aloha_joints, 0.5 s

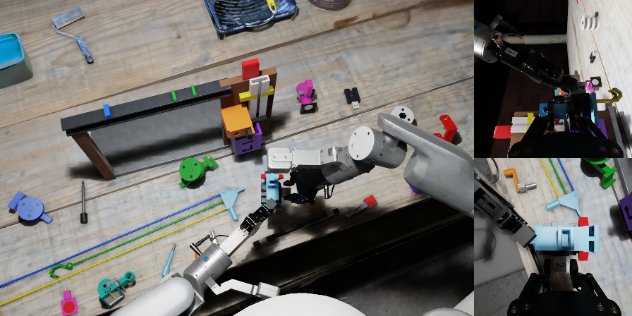R joints 69 71 -70 -117 42 54 50, 371 -171 167, 16 46 -87, 95 -32 0, 25. L joints -39 41 84 -115 45 11 8, 347 -114 177, 45 -89 1, 2 -1 -100, 16. Camera 119 34 1067, 37 -12 -92, -31 -95 0
[-0.685, 0.718, 1.468, -2.006, 0.791, 0.185, 0.138, 0.23, 1.200, 1.240, -1.213, -2.044, 0.734, 0.939, 0.865, 0.36]

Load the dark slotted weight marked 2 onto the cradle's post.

[-0.687, 0.717, 1.465, -2.008, 0.790, 0.188, 0.135, 0.00, 1.231, 1.278, -1.200, -2.053, 0.730, 0.943, 0.922, 0.38]
